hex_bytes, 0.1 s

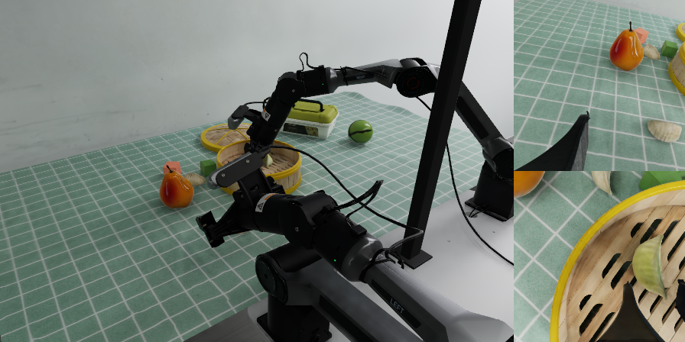R -22 452 889, -41 91 10, 23 0 97, 37. L -53 384 580, -55 42 73, 75 -14 64, 100. Camera 511, 0 47 88, 100 0 0

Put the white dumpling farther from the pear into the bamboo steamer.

7A0804777800800800A0980380B7FF7F77C186A000
